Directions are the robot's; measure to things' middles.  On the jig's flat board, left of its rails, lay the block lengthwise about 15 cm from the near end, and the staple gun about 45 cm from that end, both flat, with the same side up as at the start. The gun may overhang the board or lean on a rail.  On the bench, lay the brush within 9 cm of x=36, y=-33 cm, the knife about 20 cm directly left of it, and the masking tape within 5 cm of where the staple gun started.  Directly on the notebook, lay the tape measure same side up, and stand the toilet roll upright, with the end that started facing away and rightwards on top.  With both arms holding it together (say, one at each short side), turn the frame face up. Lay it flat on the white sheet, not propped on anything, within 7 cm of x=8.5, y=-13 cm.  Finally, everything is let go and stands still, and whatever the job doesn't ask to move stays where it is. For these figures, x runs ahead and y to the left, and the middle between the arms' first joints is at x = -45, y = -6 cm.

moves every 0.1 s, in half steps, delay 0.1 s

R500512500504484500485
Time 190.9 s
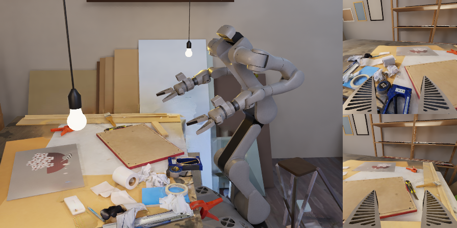C520 R480659763412537470467497594119e638613801 L526663640414539469466502594119e679609695

R500524500507470498485
R500532500508466496494
R498532499510464497500
R498530499509464499500
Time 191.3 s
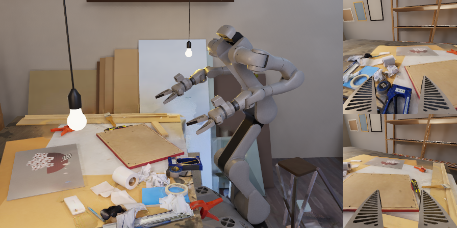C520 R481664763422541453445492583103e632619810 L526663640414539469466502594119e679609695

R499530497509464499500
R496526499509464499500
R494524498509464499500
R494524498509464499500
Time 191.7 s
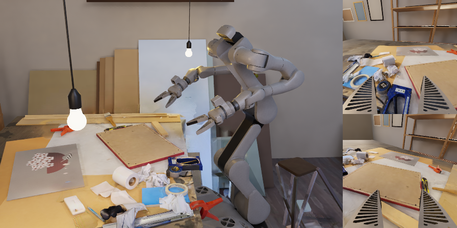C520 R481670764435545439428488568103e621625822 L526663640414539469466502594119e679609695

R496524500509462499500
R496524500508462501500
R493524502508464501500
R493524502509464499500
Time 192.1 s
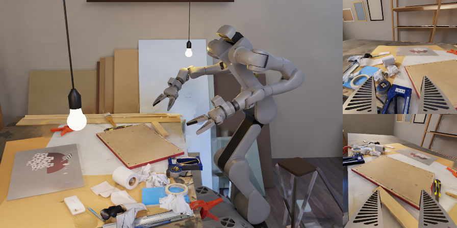C520 R482677764454550427412486546103e605629833 L526663640414539469466502594119e679609695

R490522503509464499500
R491522501508464501500
R494524498508464501500
R493522502508466501500e406482536
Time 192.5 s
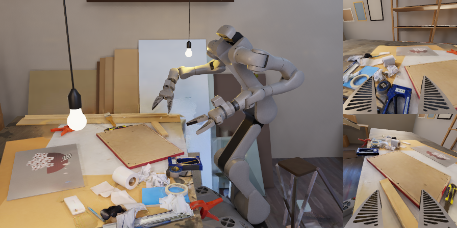C520 R482683764477556421403486518103e586630841 L526663640414539469466502594119e679609695

R492518504508470501500e415472535
R497514501506476500500
R496506499502486501500
R496502499502490501500e464474517
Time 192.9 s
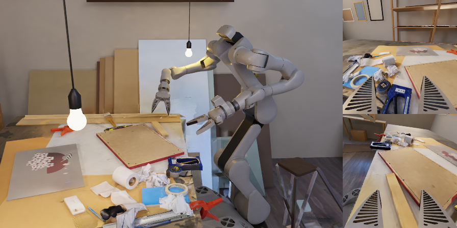C520 R482687765489560421401485502103e572626846 L526663640414539469466502594119e679609695

R499506497503488499500e458466521
R504514501505486498500
R499512502504486500500
R496506499502486501500
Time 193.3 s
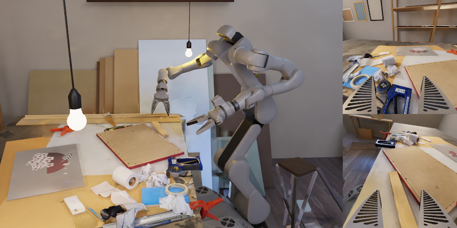C520 R482689765496562421401486494103e566623848 L526663640414539469466502594119e679609695

R494500498500490500500e461468513
R494496498e476468514
R503504503
R504502500
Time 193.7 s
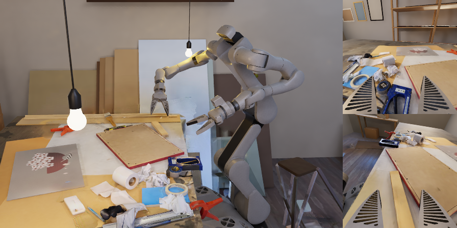C520 R481689765501562422402486488103e560619849 L526663640414539469466502594119e679609695

hold
hold
hold
R506526485
R507552470500502500500
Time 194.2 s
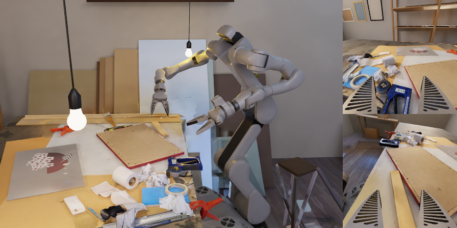C520 R483692764501562421401487488103e560620849 L526663640414539469466502594119e679609695

R497538480
R492536482
R495552479
R491544484
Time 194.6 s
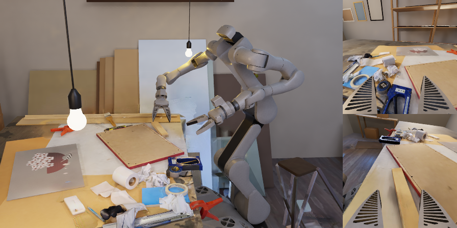C520 R485703759501562422401488489103e559623847 L526663640414539469466502594119e679609695

R484528490
R487520495
R490516498
R492508499501502503460
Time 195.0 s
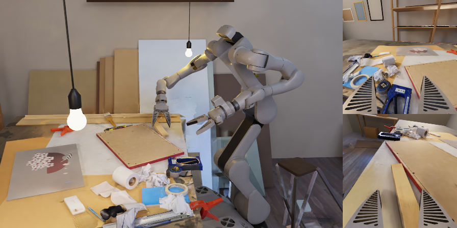C520 R484707757501562422401487489103e558626845 L526663640414539469466502594119e679609695

R493502502501502503460
R497502503501500503460
R499504504502500501460
R500504504502498501460
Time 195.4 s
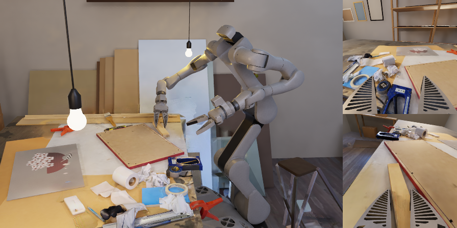C520 R483707757499562421401486490048e558627845 L526663640414539469466502594119e679609695

R500504506502498501460
R500504504502500501460
R500504504502500501460
R500490504
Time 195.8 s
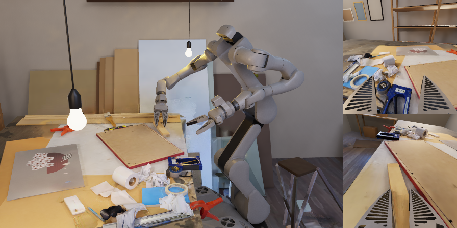C520 R483707757499562421402486490044e558626845 L526663640414539469466502594119e679609695

R500474504
R502444501
R503420497
R510452495
